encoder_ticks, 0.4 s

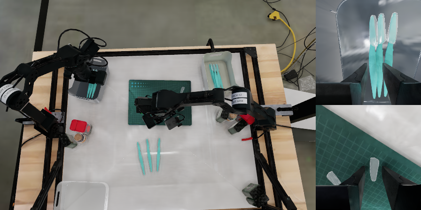R joints -6 132 104 -63 0 -124, 49 -23 16, -1 -1 -100, -47 88 0, 22. L joints 56 97 56 -50 -1 -20, 224 311 25, -2 1 -100, -23 -97 -1, 20. Camera -168 15 1017, 26 -2 -97, -4 -100 1
1979,3555,3232,1334,2051,632,22,2687,3157,2682,1479,2038,1819,20

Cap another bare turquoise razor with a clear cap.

1980,3557,3230,1337,2051,632,0,2683,3112,2781,1336,2038,1815,21
